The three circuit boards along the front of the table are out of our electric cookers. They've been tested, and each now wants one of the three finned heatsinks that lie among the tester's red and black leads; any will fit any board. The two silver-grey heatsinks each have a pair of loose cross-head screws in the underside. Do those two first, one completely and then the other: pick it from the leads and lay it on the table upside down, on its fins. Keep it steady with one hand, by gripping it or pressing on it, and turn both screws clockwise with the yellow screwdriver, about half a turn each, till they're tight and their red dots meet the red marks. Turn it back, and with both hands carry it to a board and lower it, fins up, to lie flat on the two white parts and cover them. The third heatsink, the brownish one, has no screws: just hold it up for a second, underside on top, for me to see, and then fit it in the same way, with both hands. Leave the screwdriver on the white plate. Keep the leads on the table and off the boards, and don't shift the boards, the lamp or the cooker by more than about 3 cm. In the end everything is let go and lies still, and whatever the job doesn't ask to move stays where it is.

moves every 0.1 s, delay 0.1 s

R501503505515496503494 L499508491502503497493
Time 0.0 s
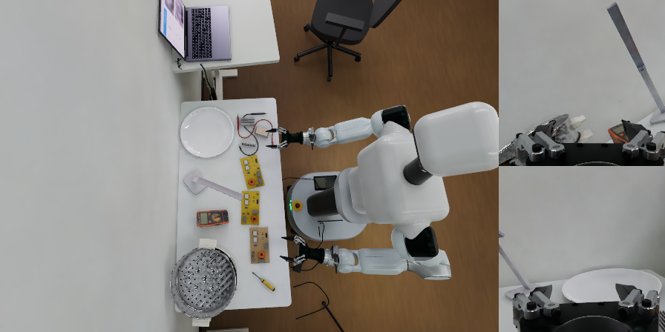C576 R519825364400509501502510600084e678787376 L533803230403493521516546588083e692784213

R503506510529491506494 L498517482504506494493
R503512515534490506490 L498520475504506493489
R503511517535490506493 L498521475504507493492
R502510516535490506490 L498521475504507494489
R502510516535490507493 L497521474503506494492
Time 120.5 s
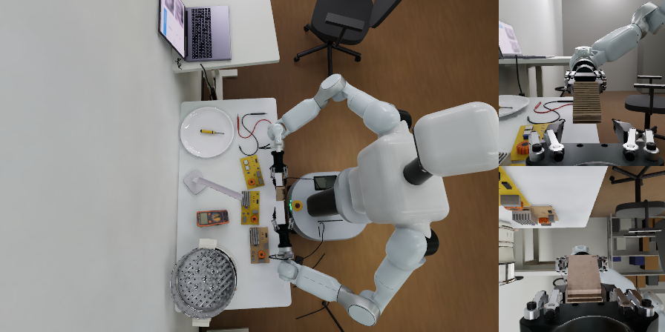C576 R538823295505509401600500505043e604775409 L541829277495507600600500505061e616778175

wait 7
L499500511
L499501521
L501500527
L501500525
L500500520e501512511
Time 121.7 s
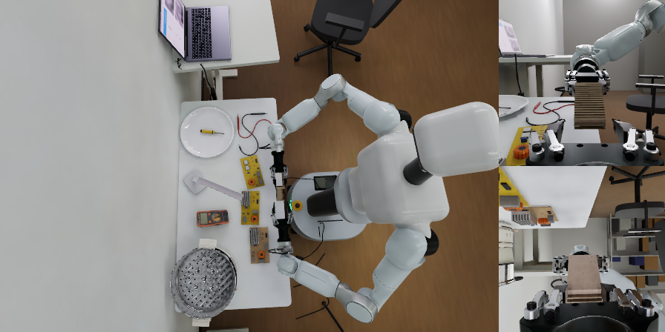C576 R539824295505509401600499505043e605775409 L540830285494508600600500506061e615780178

Re505505498 L501499516e503511510
Re505505498 L500498508502500500470
L499498503501500500470
L499499500500500501479
L499499500500500501489
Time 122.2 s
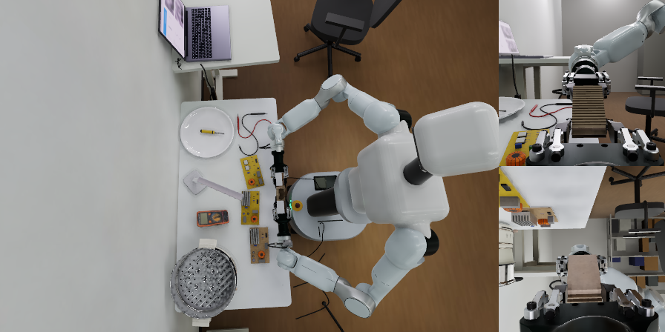C576 R539824295505509401600499505043e606776409 L540830289495507600600499505043e615783180

L499499500500500501489
L499499500500500501489
hold
hold
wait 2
R501500500500500500514
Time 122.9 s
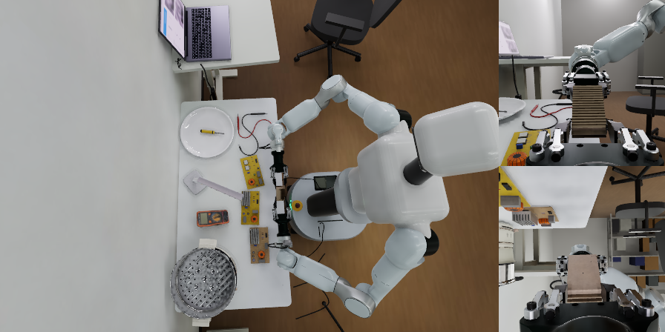C576 R538824295505509401600500505043e606776408 L540830289495507600600500505043e615783180

R501500500500500500514
R500501500500500500511
R499501501
R499501502
R499501502
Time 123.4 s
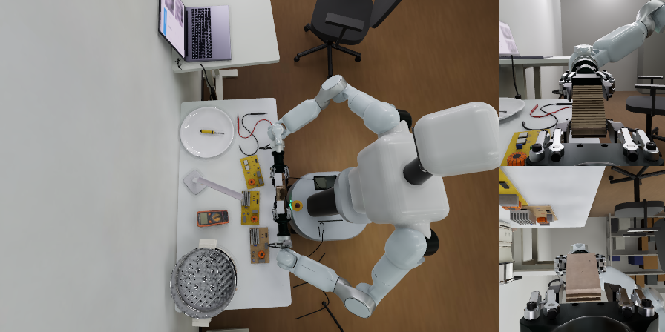C576 R539823295506508401600499506055e606775409 L540830289495507600600500505043e615782179

R499501502
R499502502508501501500 L500500499494500499490
R499503502515501501500 L500499499488500499490
R502499502517499502500 L502495499487500500490
R501499502518498502500 L503494501487501500490
R501498502518498502500 L504495500487501500490
R501497501517499503500 L502494500487501500490
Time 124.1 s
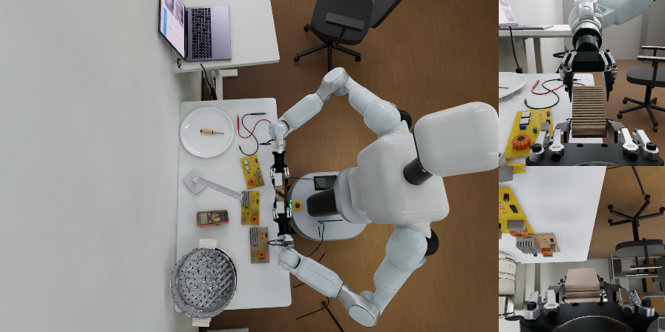C576 R538827296505539408600498504055e604768414 L539830288494530595600500507043e615775173

R501498501517499503500 L503496500487501500490
R502498500518499502500 L503495501487501500490
R500497499517499503500 L503495501487501500490
R500496498517498503500 L502495501487501500490
R500498499517498502500e476486497 L502496501486501500490
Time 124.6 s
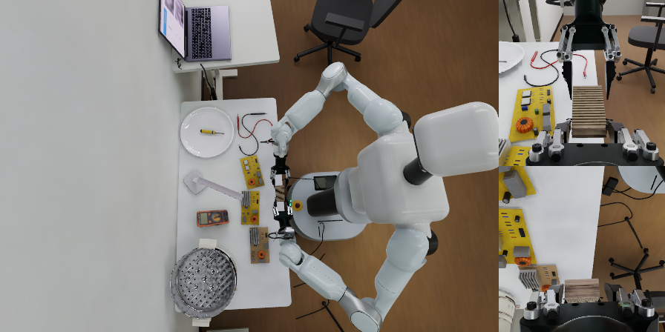C576 R538829298503568427600499503055e599762415 L540829288495553585600500506043e612770170

R501496496516498502500e471484495 L502495501486501500490
R499496497510499503476 L502495501493501500490
R498493494502498503476 L501497502
R501499498500499500483 L502502500
R502499498500499500489 L501502499
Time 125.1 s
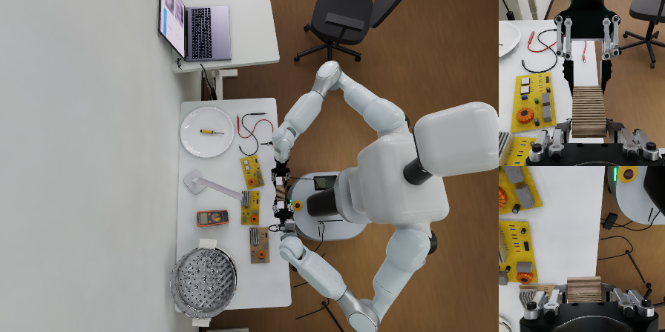C576 R538828297502578437600500504043e592758414 L540827288495563578600500506043e607768171

R502499498500499500489 L501502499
R502499498500499500489 L501502499
R502499498 L501502499
R501499498
R486505514499498500490 L486508515500498500490
R470511529499496500490 L471514530500496500490
R462514537500495500490e486485499 L464516538500494500490
R461514536500495500490e481485496 L463515537500494500490e475525537
R460513536500496500490 L462515536500494500490
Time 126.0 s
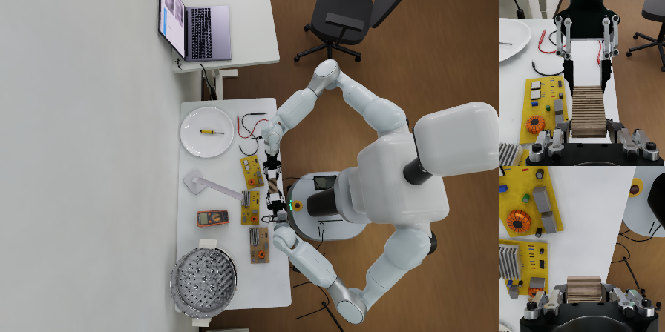C576 R525834311507578437599500512043e588755413 L528833302491563577599500512043e599776182

R460512535500496500490 L461514536500494500490
R460513535500496500490 L461515535500494500490
R460514534500495500490e471491482 L461516535499494500490
R463515531500496500490e469490480 L464517532499495500490
R464514530501496500490 L465516531500495500490
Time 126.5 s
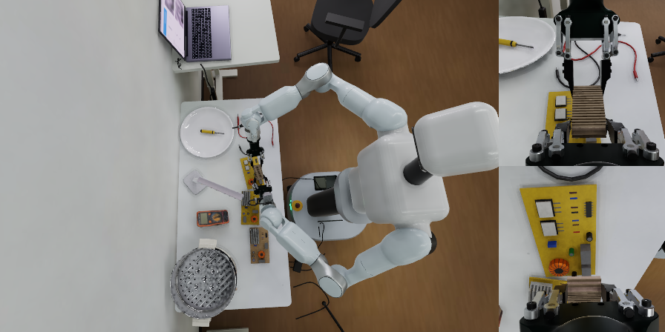C576 R507842330513578438598500521043e577753406 L510841322484563576598500520043e587783202

R470516524 L470518525500496500490
R475518520 L474520521
R479519516e477499474 L478521517
R481519513e476499471 L480521514
R488510506 L487512507
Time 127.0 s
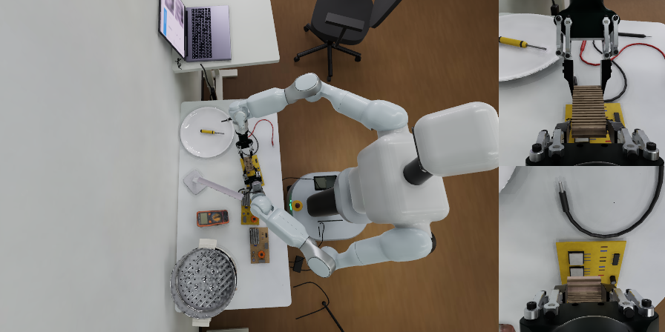C576 R496850341514578438597500523043e567753396 L499849333482562576597500523043e580785217

R495503499 L494505500
R498499497 L497501498
R499499498 L498501499
R499499499
hold
hold
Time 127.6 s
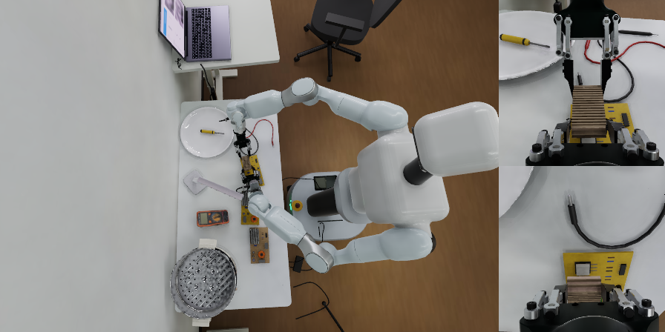C576 R494852342514578439597500523043e564754391 L497851334482563576597500523043e578785221

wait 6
R500507500499499500490 L500508500
R500516501 L500516501
R502518500 L502517500499499499490
R503514499 L503514499
R501510500 L502509500
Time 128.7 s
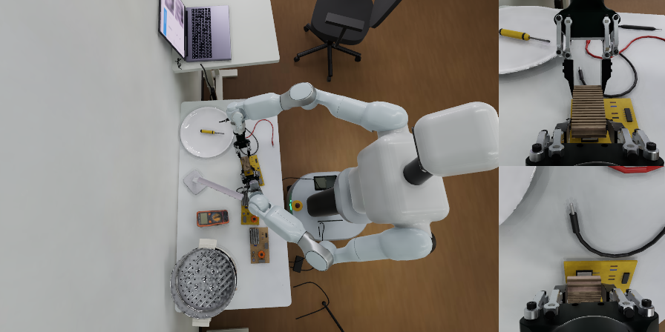C576 R493857342515577438597500524043e563756388 L497856334481563575597500524043e578785222

R501509500e495500492 L501508500
R501506500e496498495 L501505500
R501503501 L501502501e498497498
L501501501500499500520e498497497
L501501500500500500520
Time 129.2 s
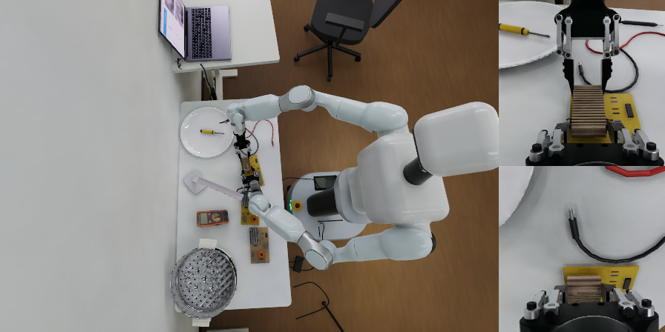C576 R493858342515577438597501523043e561756386 L497858334480563575597500525046e578785223

R501502503 L503500501501501500515
R501503506
R501503506
R500502505
R500501504
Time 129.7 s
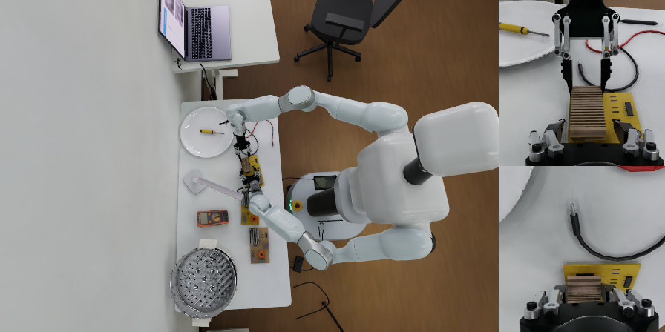C576 R493858341515577438597501524043e561756386 L497858334481563575597500525061e578785223

R501501503501500500520
R501501503501499500520
R500500501500499500515
hold
R500499497
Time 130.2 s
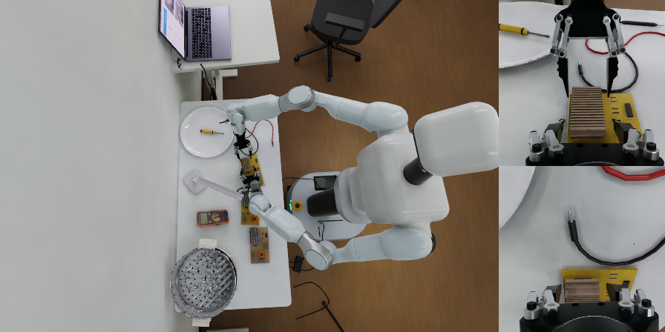C576 R494859343515578439597500524061e561756386 L497858334481563575597500525061e578785222

R500499498
hold
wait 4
R498489505 L502490493
R497479510 L503480486
R496471516 L505474482
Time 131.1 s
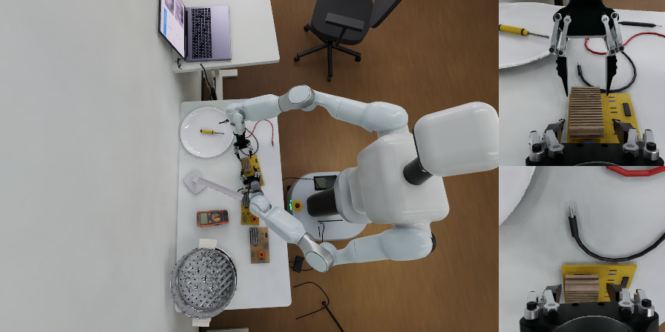C576 R493855344516577439597500525061e562754388 L498855331481563575597500525061e579784218

R499470518 L508471484
R503466520500501500512 L514467483500500500512
R508462522500501500512 L519465481500500500512
R510459525500501501519 L521463481501501500518
R512458527500501501513 L523463481501501500512
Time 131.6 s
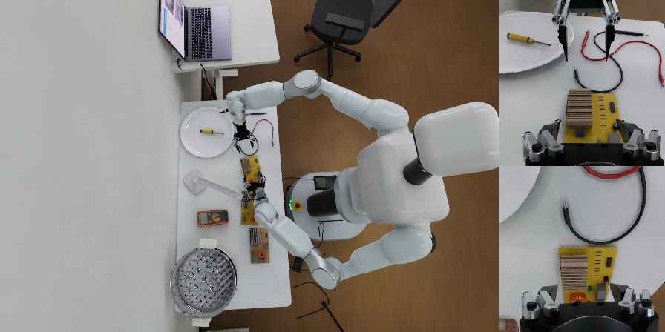C576 R496838352516577438597500525075e566745399 L506840320481564575597499525075e584782204

R507474518500501501508e512479519 L514476489501500501507
R501490509e503488507 L505490499
R502500503 L502499501
hold
hold
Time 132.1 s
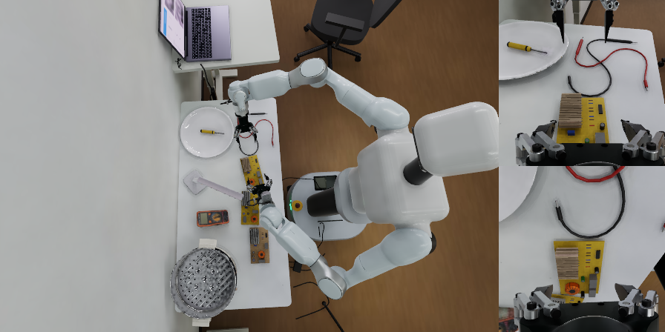C576 R497831356515577438597501524083e570739406 L509834318481563575597500525082e587781197

R502501500
R501501501
hold
hold
hold
hold
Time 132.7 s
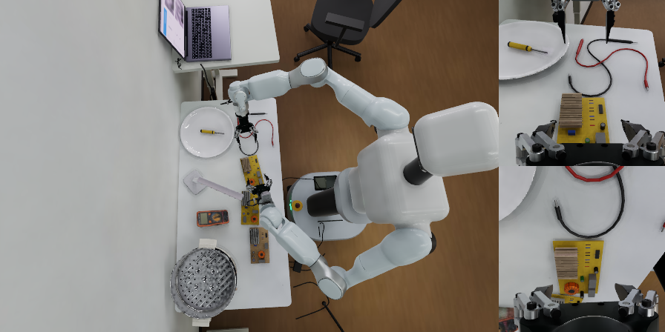C576 R498831356515577438597501524083e571739406 L509834318481563575597500525082e587781197

hold
hold
hold
hold
hold
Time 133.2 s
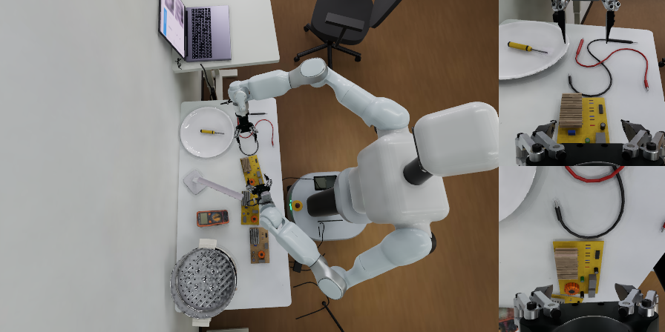C576 R498831356515577438597501524083e571739406 L509834318481563575597500525082e587781197

hold
hold
hold
hold
hold
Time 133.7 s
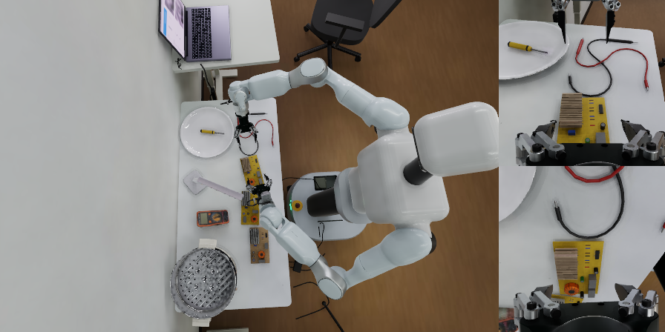C576 R498831357515577438597501524083e571739406 L509834318481563575597500525082e587781197

done
